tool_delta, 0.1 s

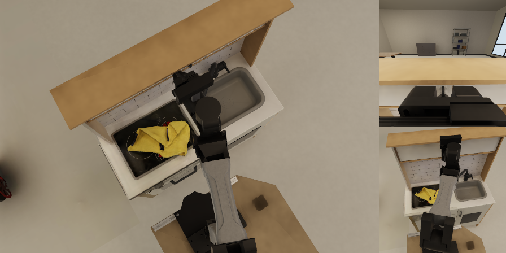R -41 833 344, -49 4 87, 87 0 49, 5. Camera 1182, 0 97 23, 100 0 0

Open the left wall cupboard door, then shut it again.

R501501508503498501537
